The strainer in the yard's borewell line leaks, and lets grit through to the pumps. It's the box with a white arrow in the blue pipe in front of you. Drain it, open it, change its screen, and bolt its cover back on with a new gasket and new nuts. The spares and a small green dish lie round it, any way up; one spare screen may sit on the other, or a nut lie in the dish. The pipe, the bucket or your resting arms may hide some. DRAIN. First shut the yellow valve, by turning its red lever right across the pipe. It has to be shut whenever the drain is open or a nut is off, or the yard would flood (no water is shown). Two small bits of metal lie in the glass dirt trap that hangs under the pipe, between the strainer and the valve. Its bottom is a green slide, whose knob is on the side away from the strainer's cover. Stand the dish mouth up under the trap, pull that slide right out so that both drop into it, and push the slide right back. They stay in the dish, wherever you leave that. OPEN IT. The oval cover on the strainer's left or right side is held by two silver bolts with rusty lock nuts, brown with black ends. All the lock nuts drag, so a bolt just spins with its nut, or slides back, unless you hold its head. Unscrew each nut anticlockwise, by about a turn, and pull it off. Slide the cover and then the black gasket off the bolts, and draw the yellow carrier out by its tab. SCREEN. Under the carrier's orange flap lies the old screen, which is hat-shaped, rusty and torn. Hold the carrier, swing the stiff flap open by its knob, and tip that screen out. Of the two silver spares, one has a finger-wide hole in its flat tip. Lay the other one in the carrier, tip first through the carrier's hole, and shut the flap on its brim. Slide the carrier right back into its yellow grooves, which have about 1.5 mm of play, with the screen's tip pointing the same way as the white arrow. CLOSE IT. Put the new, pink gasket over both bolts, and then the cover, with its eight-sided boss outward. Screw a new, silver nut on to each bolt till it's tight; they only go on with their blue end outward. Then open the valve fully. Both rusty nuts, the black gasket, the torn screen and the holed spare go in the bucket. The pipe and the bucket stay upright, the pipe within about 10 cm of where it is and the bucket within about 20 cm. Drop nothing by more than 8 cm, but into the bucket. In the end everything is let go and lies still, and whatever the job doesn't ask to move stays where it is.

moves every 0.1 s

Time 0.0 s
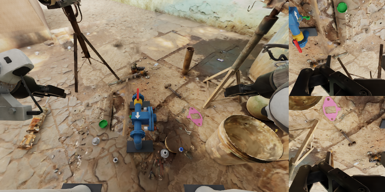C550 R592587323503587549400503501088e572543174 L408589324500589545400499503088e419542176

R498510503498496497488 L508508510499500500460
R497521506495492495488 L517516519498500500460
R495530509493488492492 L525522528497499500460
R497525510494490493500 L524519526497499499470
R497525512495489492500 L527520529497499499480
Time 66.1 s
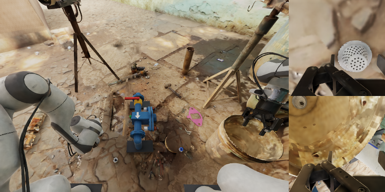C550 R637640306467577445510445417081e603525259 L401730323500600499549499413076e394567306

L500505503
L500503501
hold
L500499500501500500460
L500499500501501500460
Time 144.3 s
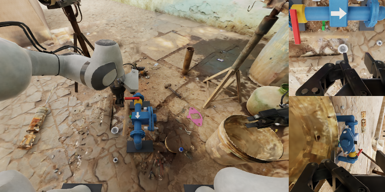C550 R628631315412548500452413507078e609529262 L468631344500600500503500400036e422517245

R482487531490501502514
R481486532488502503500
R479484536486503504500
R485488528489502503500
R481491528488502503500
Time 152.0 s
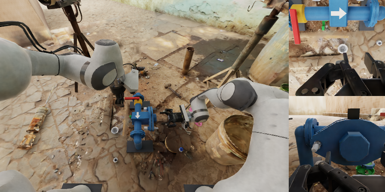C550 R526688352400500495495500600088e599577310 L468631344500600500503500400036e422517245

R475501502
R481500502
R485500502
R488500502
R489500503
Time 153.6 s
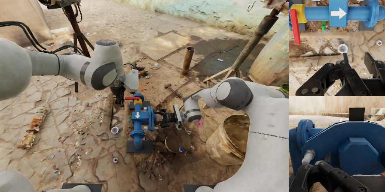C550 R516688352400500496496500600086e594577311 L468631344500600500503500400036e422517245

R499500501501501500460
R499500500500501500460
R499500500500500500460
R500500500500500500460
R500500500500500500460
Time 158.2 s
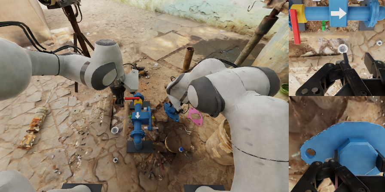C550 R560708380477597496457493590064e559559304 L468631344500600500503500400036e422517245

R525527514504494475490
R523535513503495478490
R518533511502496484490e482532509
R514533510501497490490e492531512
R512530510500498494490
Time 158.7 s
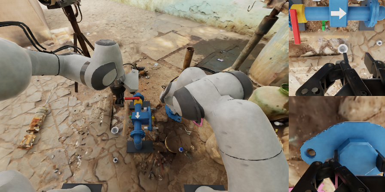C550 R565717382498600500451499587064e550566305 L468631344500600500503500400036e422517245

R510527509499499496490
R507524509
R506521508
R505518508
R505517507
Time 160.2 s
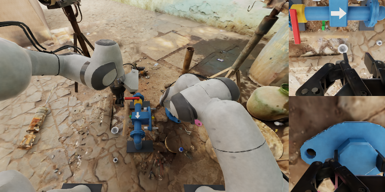C550 R567727384501600500451500587064e550576309 L468631344500600500503500400036e422517245

R501503501500500500520
R500501500500500500520
R499500499500500500513
R499500498
R499500497
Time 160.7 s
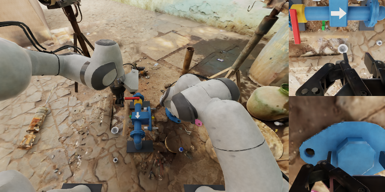C550 R567728384500600500451500587083e551576309 L468631344500600500503500400036e422517245

R500500498
R501500498
R501500498
R501500498
R501500498
R501500498
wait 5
R500492500
R500485500
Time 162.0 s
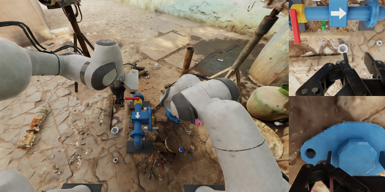C550 R567728384500600500451500587083e551575309 L468631344500600500503500400036e422517245

R499467499
R499450498
R493443491497502508461
R486443483494503515461
R481451476492505521464
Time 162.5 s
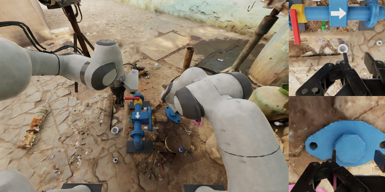C550 R566715384496600499453499588065e553566306 L468631344500600500503500400036e422517245

R478459474491505526474
R475465474492505529485
R474467475492505529495
R472468477493505529500
R470467478494505529500
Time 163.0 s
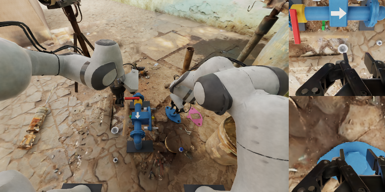C550 R559705376466594491462495592044e566557304 L468631344500600500503500400036e422517245

R469467480494505530500
R470466480494505530500
R471465482495506530500
R473465483495506529500
R473465484495506529500
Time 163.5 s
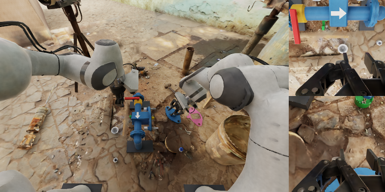C550 R551697369437577486471493595044e577554303 L468631344500600500503500400036e422517245

R473464484496506529500
R473464485496507529500
R473464486496507529500
R474464487496508529500
R475465488496508529500
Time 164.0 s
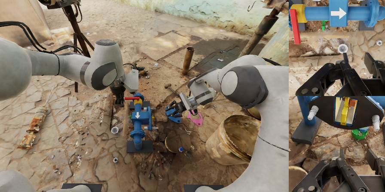C550 R542687361416552486480495598044e585554303 L468631344500600500503500400036e422517245

R476466489496508529500
R477468490496508529500
R478469491496509529500
R478470491496509529500
R479470492496509529500e527519504
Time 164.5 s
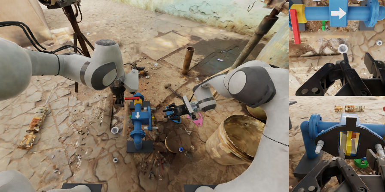C550 R534677354403522489489499599044e592557303 L468631344500600500503500400036e422517245

R480469493496510529500e527521504
R487476499498508522500
R494483504500507515500
R499487509502505509500
R500488511502505506500
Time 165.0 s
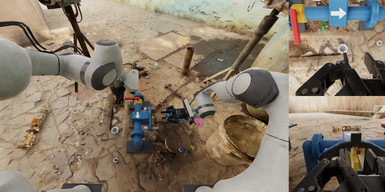C550 R530673350400504493494503600044e598562304 L468631344500600500503500400036e422517245

R500488512503504505500
R501489511503504505500
R502491509502503504500
R502495507501502502500
R502498504
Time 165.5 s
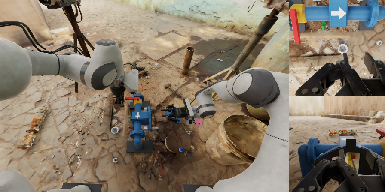C550 R530670352400500497497500600044e598562304 L468631344500600500503500400036e422517245

hold
hold
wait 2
R484501499
R472501499
R471502498
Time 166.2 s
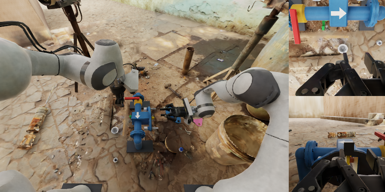C550 R527668353400498497497500600044e598562304 L468631344500600500503500400036e422517245

R469506496
R471508496
R474509496500500497500
R479509496500500497500
R483509496500500496500
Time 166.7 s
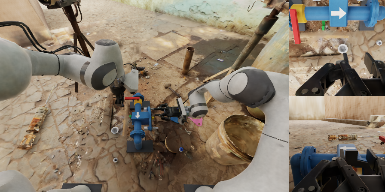C550 R517668353400496496496500600044e594562305 L468631344500600500503500400036e422517245

R486510497500501496500
R488509497500501496500
R488509497500501496500
R488509496500500496500
R487509496500500496500
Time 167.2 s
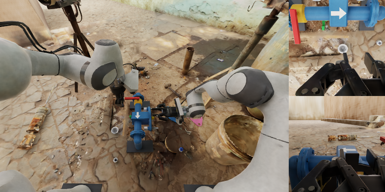C550 R513668353400496497497500600044e593562306 L468631344500600500503500400036e422517245

R489509496500500496500
R492509496500500496500
R495509496500500496500
R497509497500500496500
R498509497500501496500
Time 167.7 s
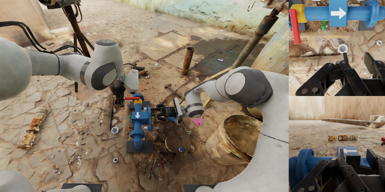C550 R511668353400496497497500600044e592562306 L468631344500600500503500400036e422517245

R498509497500501496500
R498507497499500497500
R498504497500500498460
R499501499500500498460
R500500500500500499460
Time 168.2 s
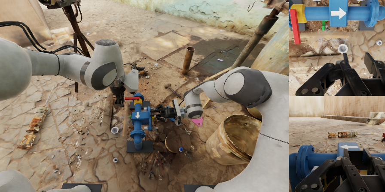C550 R510671352400499497497500600031e591562306 L468631344500600500503500400036e422517245

R501499500500500499470
R501498500500500500474
R501498500500500500474
R501498500500500500474
R501498500
R501498500
R501498500
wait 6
R501498500
R501497500
R511497500
R521498500
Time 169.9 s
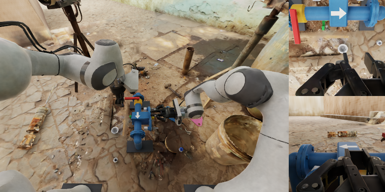C550 R512670352400500498498500600026e591561306 L468631344500600500503500400036e422517245

R529498500
R535497500
R538497499
R541497499
R532496500
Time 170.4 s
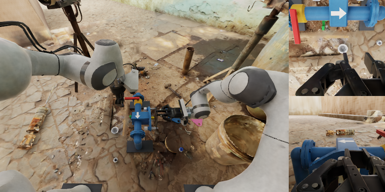C550 R523671353400501500500500600026e594560304 L468631344500600500503500400036e422517245

R519496499500497502490
R520478495495497498490
R528459490491497495490
R539442487488497492490
R547430484486498490490
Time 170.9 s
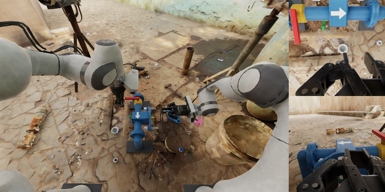C550 R533662354400506500501507600026e596552298 L468631344500600500503500400036e422517245

R550426481485499488490
R549427478485499488490
R547430476485499488490
R546433476484499488490
R548437476484500489490
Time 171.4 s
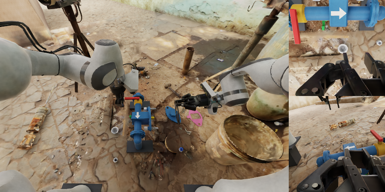C550 R551636350402520500504523597026e593531278 L468631344500600500503500400036e422517245

R550440476484500489490
R555445475484501489490
R558450474484501489490
R556463475486501490490
R552473477487501492490
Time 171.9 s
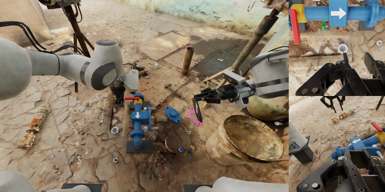C550 R570616343405532500512537592026e590522260 L468631344500600500503500400036e422517245

R549481479488500493490
R537490485490499495490
R538495486491499496490
R542498484491499496490
R548499481491499495490
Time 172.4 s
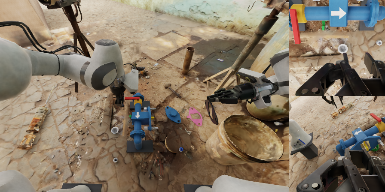C550 R583612336407537500517544588026e591520256 L468631344500600500503500400036e422517245

R542499485492499496490
R544500485493499496490
R546502484494499496490
R550503482493499496490
R543504486494498497490
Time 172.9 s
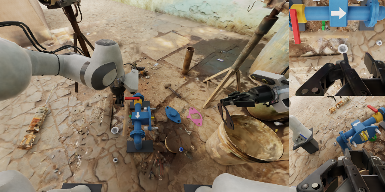C550 R597611331409542501522546586026e593520254 L468631344500600500503500400036e422517245

R545506486495498497490
R547509485495497497490
R552510483496497497490
R545510485497497498490
R547511485498497498490
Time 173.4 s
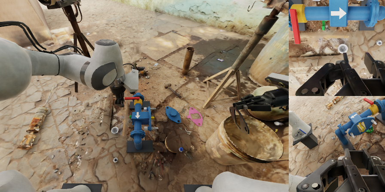C550 R611612326411545503526546585026e597522255 L468631344500600500503500400036e422517245

R548512483498496498490
R551513482499496497490
R545511485498496498490
R542511486498496498490
R537510487498495498490
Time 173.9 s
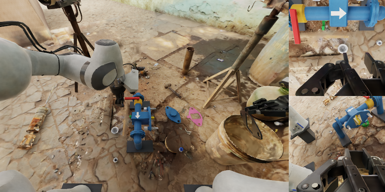C550 R623614321412548504528544585026e601523257 L468631344500600500503500400036e422517245

R534510488498495498490
R531509489498495499490
R528509489498496499490
R525508490497496500490
R523508490497496500490
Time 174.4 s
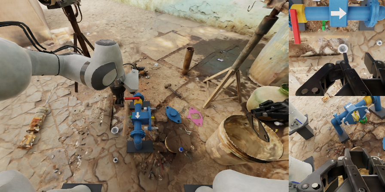C550 R630615319413549505529542586026e604525258 L468631344500600500503500400036e422517245

R521508490497495500490
R521508491497495499490
R521507491497496499490
R519507491497496500490
R516506492497496500490
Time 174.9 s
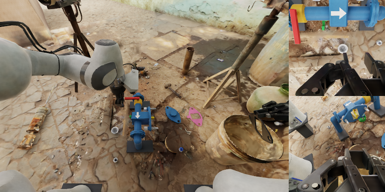C550 R633616318413550505529542586026e606526259 L468631344500600500503500400036e422517245

R514506492497496500490
R512506493497496500490
R512506493497495500490
R511506493497496500490
R510505496498496500490
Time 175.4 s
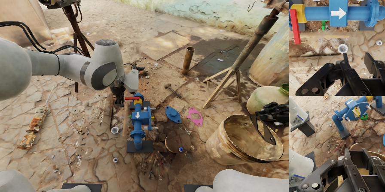C550 R635617316413550503527543586026e607527260 L468631344500600500503500400036e422517245

R508504498498498500520
R505501500499498500520
R502499501500499500520
R499499501500500500512
hold
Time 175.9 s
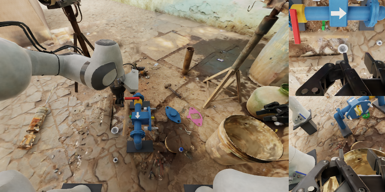C550 R637617316413550500525544586046e609528262 L468631344500600500503500400036e422517245

R498501500
R498501499
R498501499
R498501499
R498501499
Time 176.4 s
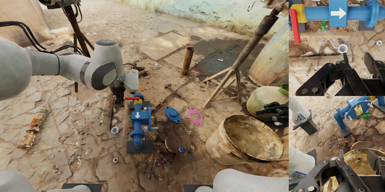C550 R637617316413549500525544586046e609528262 L468631344500600500503500400036e422517245

R498501500
hold
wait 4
R486499506502499499491
R471499511503498499491
R459500515505498499493
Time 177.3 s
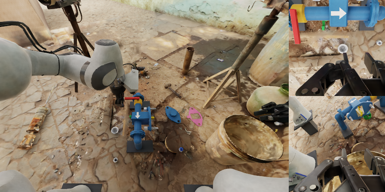C550 R634618316413549499524544587037e608528261 L468631344500600500503500400036e422517245

R465500514504499499500
R462500516505499499500
R460500517505500499500
R456501519506500500500
R465500516505501500500
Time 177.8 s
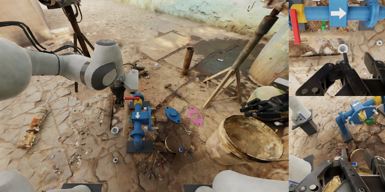C550 R619618321413550497519539590037e601524259 L468631344500600500503500400036e422517245

R464503516505501500500
R463506518505501500500
R459509520506501500500
R467508516505501500500
R466510517505500500500
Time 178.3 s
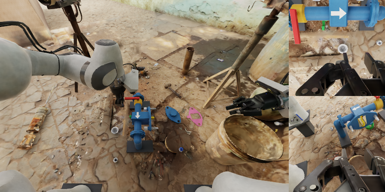C550 R605621326413550497517536592037e596522257 L468631344500600500503500400036e422517245

R466512518506500501500
R462515520507500501500
R470512517506500501500
R469514517506499500500
R468516518507499500500
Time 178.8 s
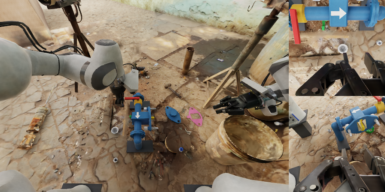C550 R593627331413550497515532593037e593521258 L468631344500600500503500400036e422517245

R465519521508499501500
R472515517507500501500
R471517518507499501500
R471520519507499501500
R467524522507499501500
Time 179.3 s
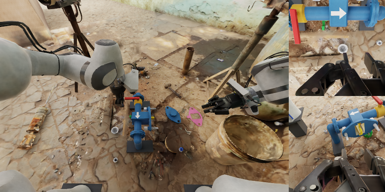C550 R581633336414551497513527596037e591522260 L468631344500600500503500400036e422517245

R474520519506499502500
R472522520505499502500
R471524522506499502500
R468527524507499502500
R474523520505499502500
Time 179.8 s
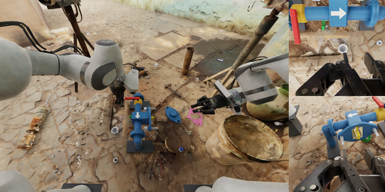C550 R571639340414551497510522597037e590523264 L468631344500600500503500400036e422517245

R473524520505499501500
R472526521506499501500
R468528523507499502500
R474524519505499502500
R473527518505499502500
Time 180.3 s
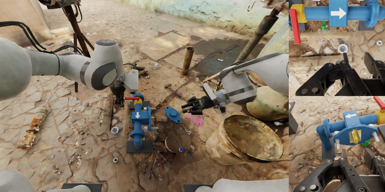C550 R558648345414550497506518598037e589526271 L468631344500600500503500400036e422517245

R473529520506499501500
R469532523507499501500
R475526520505499501500
R475529519505498502500
R475532520506498502500
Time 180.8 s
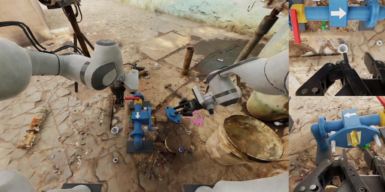C550 R549656347414551496504514599037e588529276 L468631344500600500503500400036e422517245

R472537522507498502500
R478532519505499502500
R478536517505499502500
R478539516506499502500
R478542515506499501500
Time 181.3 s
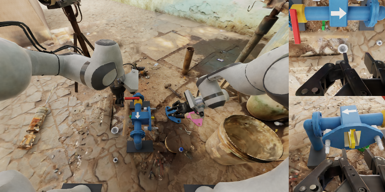C550 R540667350414550496500508600037e588535285 L468631344500600500503500400036e422517245

R481537513505499501500
R483535513504499501500
R486531513504500501500
R488529513504500501500
R490526512504500501500
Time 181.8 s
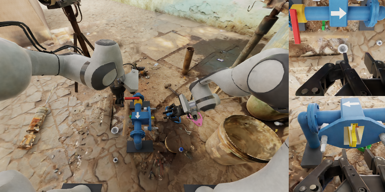C550 R534677350414550496498505600037e587541292 L468631344500600500503500400036e422517245

R491524511504500501500
R492521511504501501500
R493519510503501501500
R493518510503501501500
R494518510
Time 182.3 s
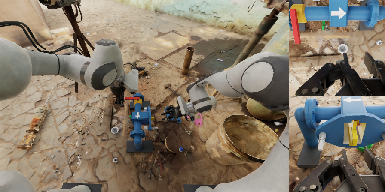C550 R532681350413550496497503600037e587544295 L468631344500600500503500400036e422517245

R494518510
R495516509
R496514509
R497511509
R498510509
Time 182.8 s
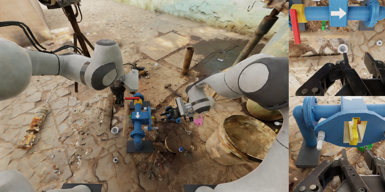C550 R531683351413549496496502600037e587546296 L468631344500600500503500400036e422517245

R498509509
R498509509
R499509507
R500507505
R501505503
